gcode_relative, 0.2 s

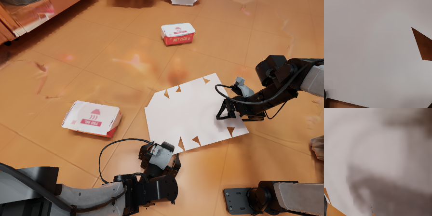R 258 -260 98, 2 37 -93, 7 -93 -37, 98. L 168 -18 14, 79 -37 -49, -45 -89 -4, 98. Camera 48 1 545, 50 -3 -87, -3 -100 1

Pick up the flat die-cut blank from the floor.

T1 G91 G1 X5.4 Y-7.4 Z1.5 A7.0 B-2.0 C-2.5 S98.2
